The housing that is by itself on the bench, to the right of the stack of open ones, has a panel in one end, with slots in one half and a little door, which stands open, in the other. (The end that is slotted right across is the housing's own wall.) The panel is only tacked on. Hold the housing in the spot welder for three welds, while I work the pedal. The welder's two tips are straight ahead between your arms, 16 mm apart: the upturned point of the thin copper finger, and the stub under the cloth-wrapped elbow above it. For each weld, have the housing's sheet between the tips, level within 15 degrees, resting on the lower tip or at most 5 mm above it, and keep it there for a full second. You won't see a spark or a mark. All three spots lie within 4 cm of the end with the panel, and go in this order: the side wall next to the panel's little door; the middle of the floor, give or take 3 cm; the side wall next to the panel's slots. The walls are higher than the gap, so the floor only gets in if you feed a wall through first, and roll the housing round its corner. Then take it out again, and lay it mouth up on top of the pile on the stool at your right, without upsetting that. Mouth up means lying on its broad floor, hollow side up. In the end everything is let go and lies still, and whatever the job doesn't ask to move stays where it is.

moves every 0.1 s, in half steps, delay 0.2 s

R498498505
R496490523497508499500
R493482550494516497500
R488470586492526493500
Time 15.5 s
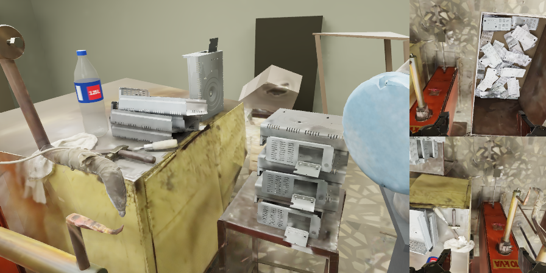C522 R502466377454588515465498406087 L450468230455588516467500406087

R483460626489538492500
R477454666485550490500
R473454703484560488500
R467460738483570489500
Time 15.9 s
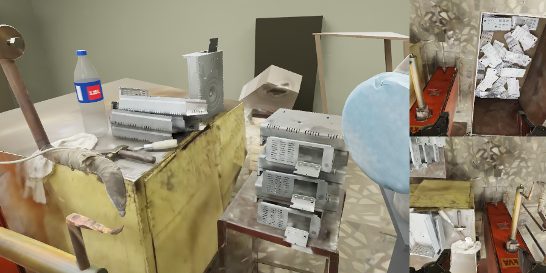C522 R500463385458589516456496410087 L450468230455588516467500406087

R463474772483578486500
R470484718488562491500
R467500738488566491500
R465520759490572490500
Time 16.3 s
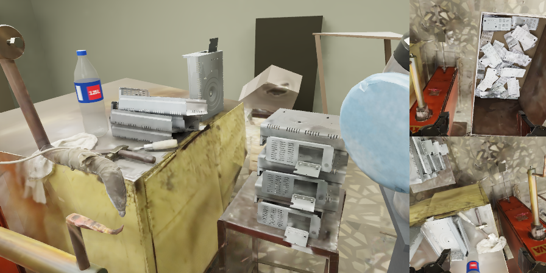C522 R497458412467592520433493426087 L450468230455588516467500406087

R472522710491558491500
R471542740492568490500
R469566762494574490500
R476558712496560493500
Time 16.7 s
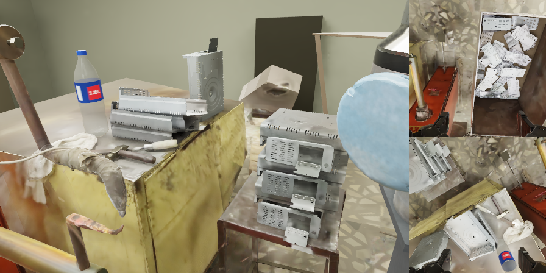C522 R493459440477595523416493447087 L450468230455588516467500406087

R476584737498570492500
R478610753500576491500
R482594702501562493500
R484620719501568493500
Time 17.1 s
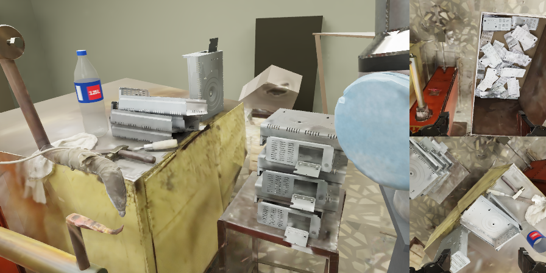C522 R489467468488596526404495473087 L450468230455588516467500406087

R489642723503570494500
R492618676504556495500
R496642683506562494500
R500658681508564493500
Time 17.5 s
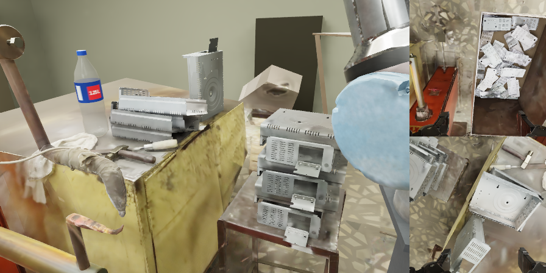C522 R487480495499596528400498501087 L450468230455588516467500406087

R502676682510566494500
R507686674510566494500
R510680654511562496500
R513664627511554496500
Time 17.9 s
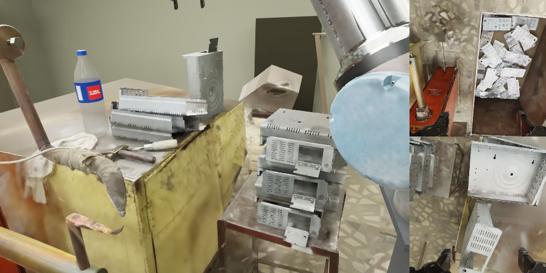C522 R487495514508595530403500523087 L450468230455588516467500406087

R513636598510544497500
R511602569508532498500
R508566544505520497500
R505538525502512499500
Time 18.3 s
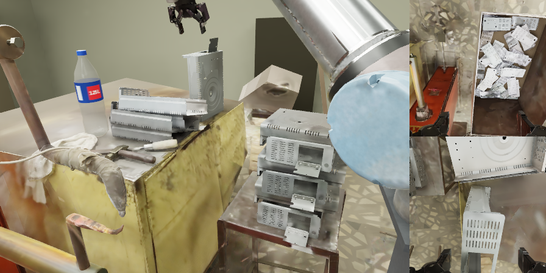C522 R488518533518593531412500548087 L450468230455588516467500406087

R502520512502506499500
R501512506
R502506503
R501504502
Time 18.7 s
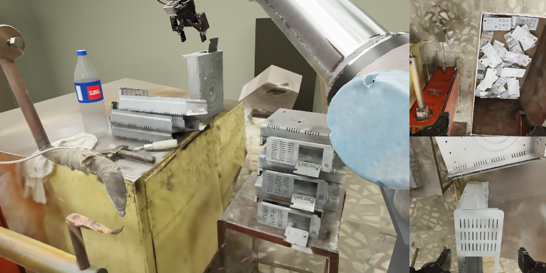C522 R489524537520593531416500554087 L450468230455588516467500406087

hold
hold
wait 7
R504504503
R507510505
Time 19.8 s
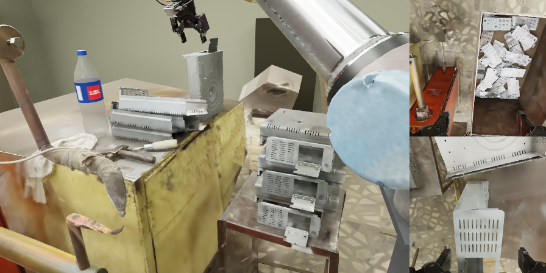C522 R489525537521593531416500554087 L450468230455588516467500406087

R508512507
R510514506
R510514506
R510516506
R508512507
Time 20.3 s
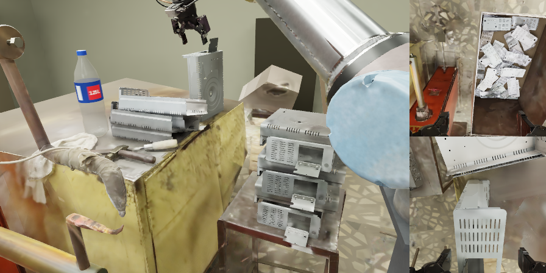C522 R490526538521593531416500554087 L450468230455588516467500406087

R507510505
R507508505
R505508504
R505508504
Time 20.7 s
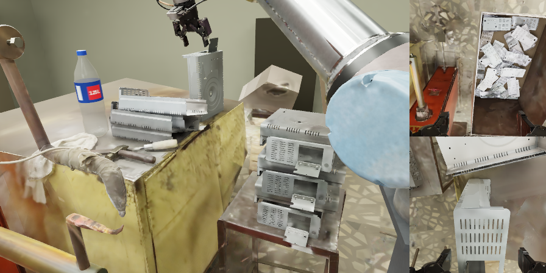C522 R491528538521593531416500554087 L450468230455588516467500406087

R505506504
R505506504
R504506503
R504506503
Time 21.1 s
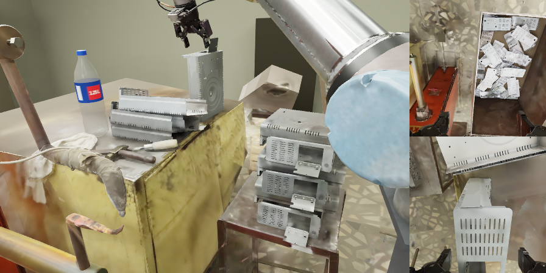C522 R492529539521593531416500554087 L450468230455588516467500406087

R501506502
R502506503
R502506503
R502508503
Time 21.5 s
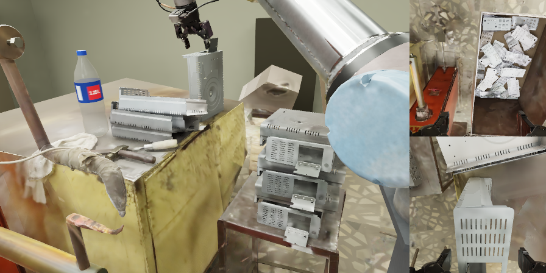C522 R492530539521593531416500554087 L450468230455588516467500406087

R502510503
R501510502
R501510502
R501510502
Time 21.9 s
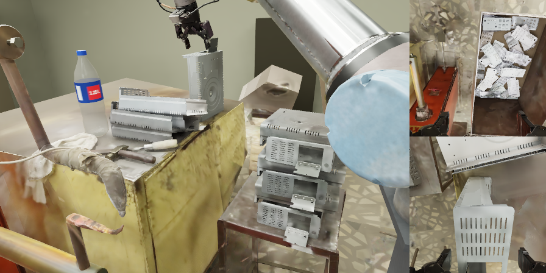C522 R492531540521593532416500554087 L450468230455588516467500406087

R501510502
R501508502
R501506502
R501504502
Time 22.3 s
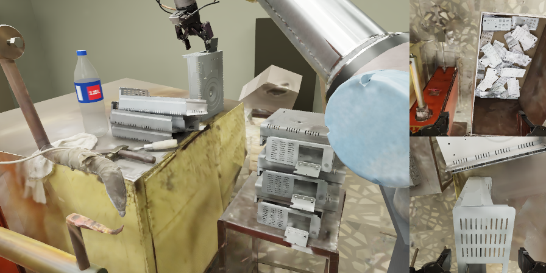C522 R493531540521593532416500554087 L450468230455588516467500406087

hold
hold
hold
hold
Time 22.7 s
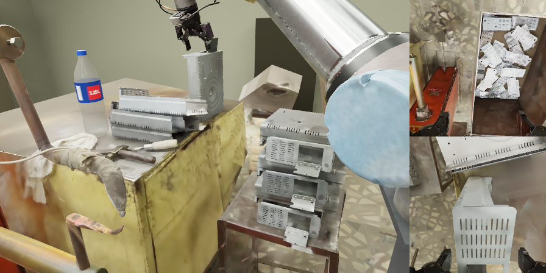C522 R493532540521593531416500554087 L450468230455588516467500406087

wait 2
R501506502
R505514504
R506522506
R507528508
R507532508
R508532510
